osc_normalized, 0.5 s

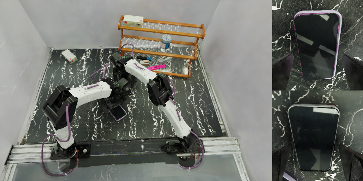R 413 11 26, 31 0 -95, 8 -100 2, 90. L 241 82 34, 27 21 -94, 59 -81 -1, 90. Camera -174 -20 898, 52 -3 -86, -4 -100 1

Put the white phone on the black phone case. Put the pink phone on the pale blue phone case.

[0.001, 0.003, 0.043, 0.000, 0.000, 0.000, -1.00, -0.006, 0.000, 0.006, -0.002, 0.014, -0.014, -1.00]
